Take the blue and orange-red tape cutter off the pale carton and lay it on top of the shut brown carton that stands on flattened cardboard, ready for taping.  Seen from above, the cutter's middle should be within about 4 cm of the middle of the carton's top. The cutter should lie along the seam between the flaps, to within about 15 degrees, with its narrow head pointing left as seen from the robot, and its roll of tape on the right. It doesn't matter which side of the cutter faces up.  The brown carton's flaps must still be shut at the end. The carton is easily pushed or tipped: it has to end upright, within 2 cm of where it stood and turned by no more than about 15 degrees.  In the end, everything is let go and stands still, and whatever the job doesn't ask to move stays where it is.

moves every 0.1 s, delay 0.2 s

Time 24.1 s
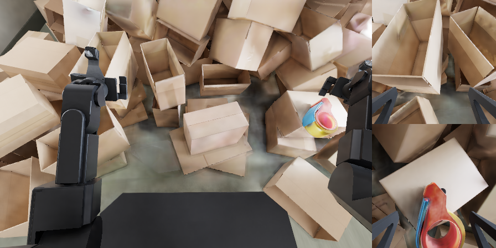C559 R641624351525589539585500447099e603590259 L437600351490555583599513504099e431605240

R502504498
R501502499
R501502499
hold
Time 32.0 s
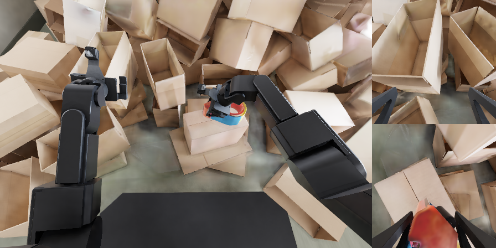C559 R522637349458589520517486598058e584588278 L437600351490555583599513504099e431605240

R494507501500496499490
R494506501
R495503502
R498501501
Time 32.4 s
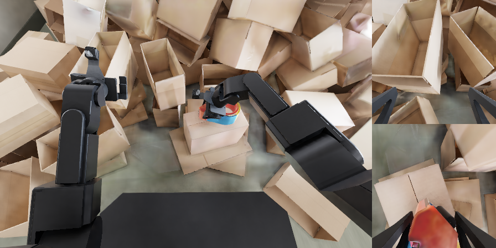C559 R518641349458589515506486599058e582585283 L437600351490555583599513504099e431605240

R500499502
R501499503
R501499503
R501499503
R501499502
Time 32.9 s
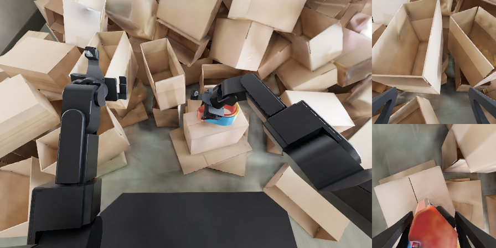C559 R517642348458589515506486599058e581585283 L437600351490555583599513504099e431605240

R501499502
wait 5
R499504500499499501490
R498507500
R501509500
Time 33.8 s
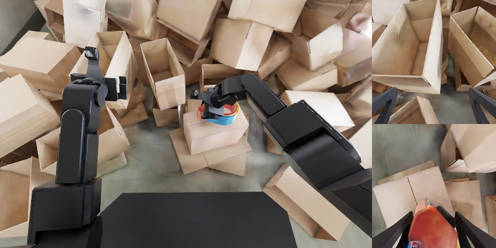C559 R517641349457589515506486599058e581585283 L437600351490555583599513504099e431605240

R498509497
R497510497
R496511497
R496509497
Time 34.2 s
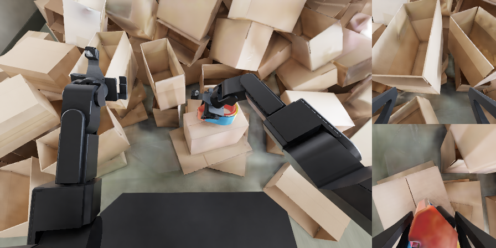C559 R517643349456589515506486599058e581584284 L437600351490555583599513504099e431605240

R495508497
R495507498
R495507498
R496506498
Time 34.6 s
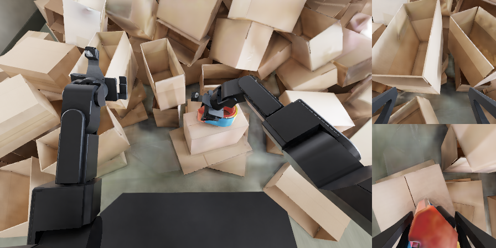C559 R517645349457589515506487599058e581584285 L437600351490555583599513504099e431605240

R496506497
R496506496
R496506495
R496506495
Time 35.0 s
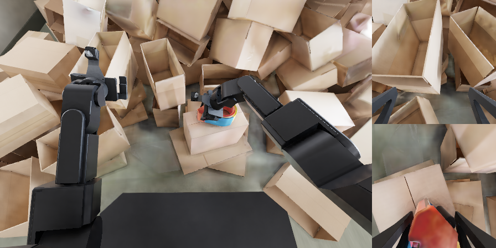C559 R517646350456589515506486599058e581584285 L437600351490555583599513504099e431605240

R496506495
R496505495
R497505495
R497505496
R498504497
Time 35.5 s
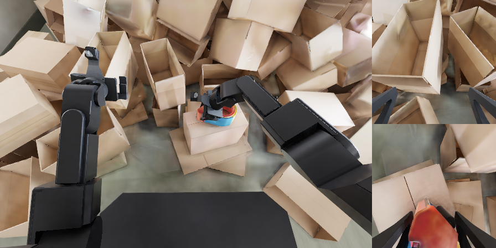C559 R517646350457589516506486599058e580584285 L437600351490555583599513504099e431605240

R498503497
R499502498
R499502498
R500502499
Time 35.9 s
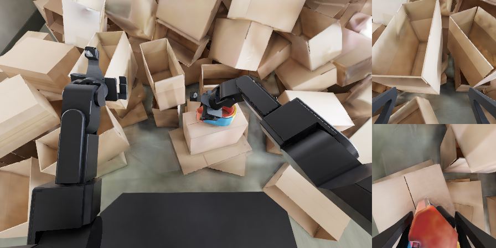C559 R516646350457589515506486599058e580584285 L437600351490555583599513504099e431605240

R500502499
R500502498
R500502499
R500502499
R500502499
R500502499
R500502499
R500502499
R500502499
R500502499
R500502499
R500502499
R500502499500499500523
R500502499500499500523
R502502500500500499520
R505499505
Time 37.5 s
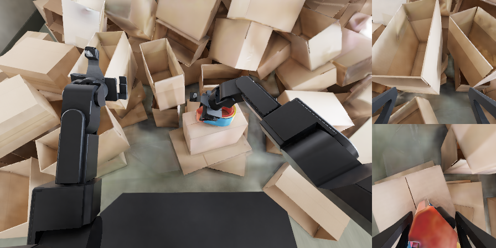C559 R515646349456589514505487599067e580584285 L437600351490555583599513504099e431605240

R505497506
R504497505
R504498504
R507488502
R509479500
R510461502502500503511
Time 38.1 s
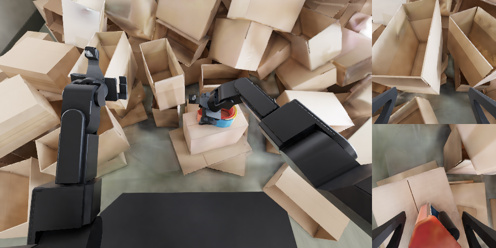C559 R516647348457590513504488599078e580584285 L437600351490555583599513504099e431605240

R516455499502500502511
R518454499503501502516
R516455499503501502511
R512466499503500501506
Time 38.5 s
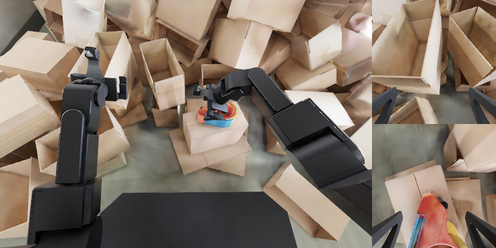C559 R520633347458590512504489599091e583585283 L437600351490555583599513504099e431605240

R510476499503500501500
R506487499
R505494501
R504499500
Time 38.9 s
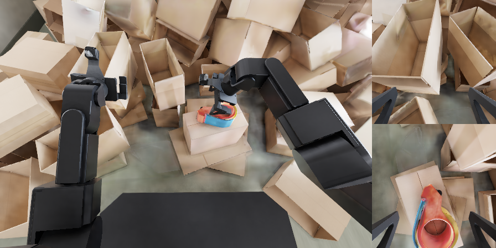C559 R523622346457589513504487599098e587585281 L437600351490555583599513504099e431605240

R504499500
R504498500
R503499500
R502500499
hold
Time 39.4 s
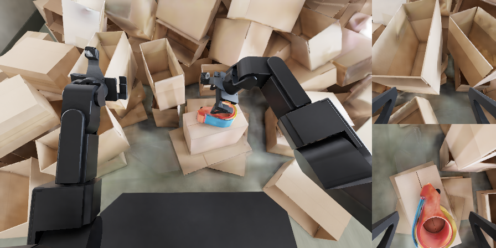C559 R524621347457589514505486599098e587585281 L437600351490555583599513504099e431605240

hold
hold
hold
hold
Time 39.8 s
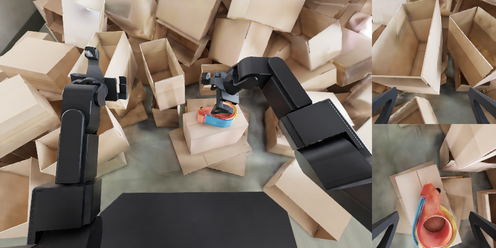C559 R524621346456589514505486599098e588585280 L437600351490555583599513504099e431605240

hold
hold
hold
hold
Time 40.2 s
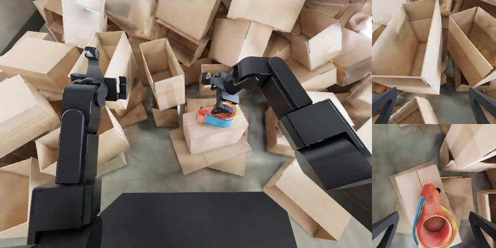C559 R524621346456589514505486599098e588585280 L437600351490555583599513504099e431605240

hold
hold
hold
hold
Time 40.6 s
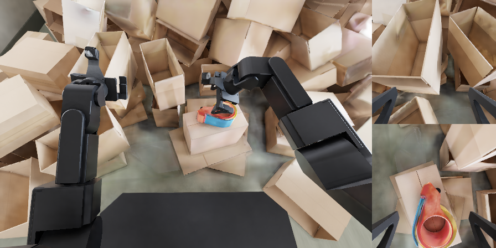C559 R524621346456589514505486599098e588585280 L437600351490555583599513504099e431605240

hold
hold
hold
hold
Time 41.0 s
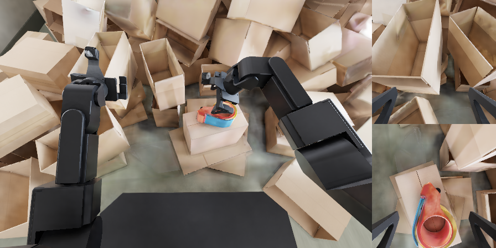C559 R524621346456589514505486599098e588585280 L437600351490555583599513504099e431605240

done
